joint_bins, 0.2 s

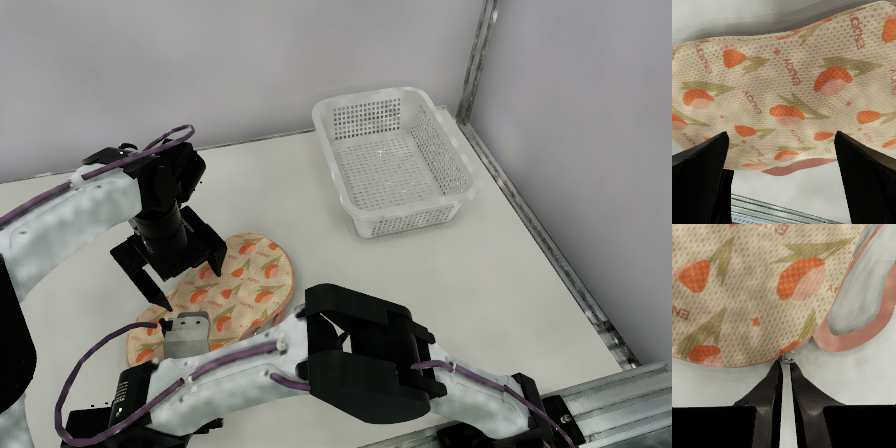R joints 79 134 105 -63 44 92, 168 115 25, 68 -14 -72, -19 -98 1, 10. L joints -31 113 93 -65 -10 -60, 324 111 93, 16 10 -98, 51 -86 -1, 85. Camera -122 -15 724, 62 -16 -77, -26 -97 0

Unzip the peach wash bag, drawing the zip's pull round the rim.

128 128 127 129 128 128 0 128 126 127 129 129 128 255
